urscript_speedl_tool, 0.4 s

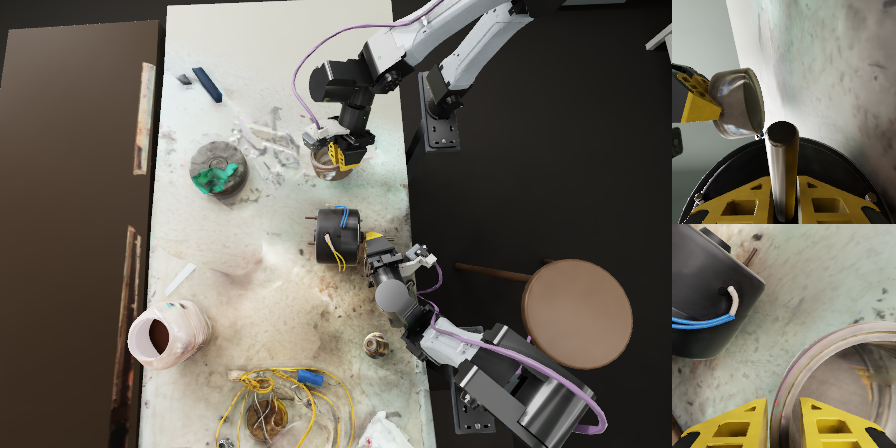R 11 762 289, -23 73 -64, -58 43 69, 11. L 75 793 133, -28 35 89, -1 93 -37, 8. Camera 854, 0 98 20, 100 0 0

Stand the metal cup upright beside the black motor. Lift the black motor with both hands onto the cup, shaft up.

speedl(in_tool([-0.030, -0.038, 0.049, -0.25, -0.20, -0.64]), a=5) # right
rq_move(255) # right
speedl(in_tool([-0.015, -0.045, -0.013, -0.07, 0.16, -0.38]), a=5) # left
rq_move(255) # left
